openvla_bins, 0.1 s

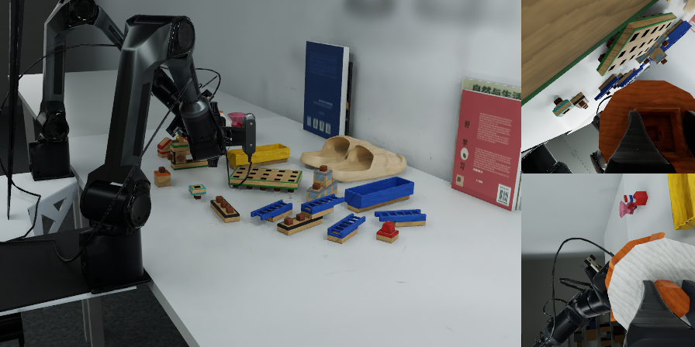R -104 -95 1358, -2 -15 99, -1 99 15, 25. L -126 -105 1426, 66 60 -45, 70 -71 8, 38. Camera 451, 1 -95 -30

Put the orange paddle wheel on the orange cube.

128 128 128 128 128 128 0 128 128 128 128 128 128 0
